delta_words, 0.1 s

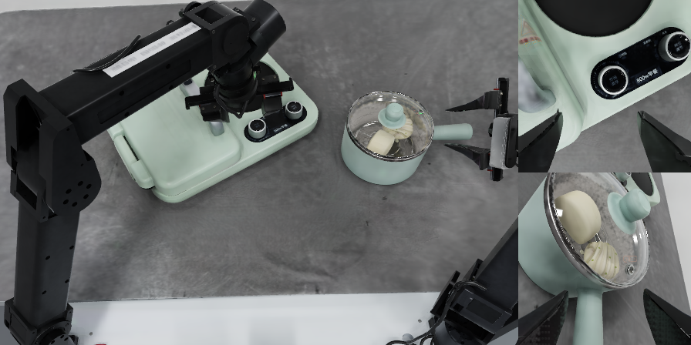R 333 641 502, -74 50 46, -4 -71 71, 58. L -32 609 507, 7 96 27, 99 -11 11, 57. Camera 752, -1 84 54, 100 1 0

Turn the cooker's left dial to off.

R right 1 up 1 away 1 tipaway 0 open 1 L left 3 away 1 tipaway 1 tipleft 1 open 1
